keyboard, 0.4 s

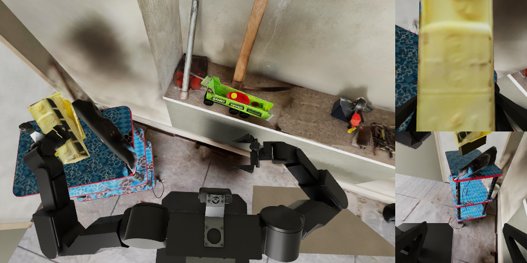R 156 806 225, -93 37 7, 7 -2 100, 99. L -570 794 309, -21 62 75, 83 -29 47, 80. Camera 1170, 0 93 37, 100 -1 0

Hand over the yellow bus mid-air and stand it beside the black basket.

L> a42 f36 s6 k3 q7 l5 x41
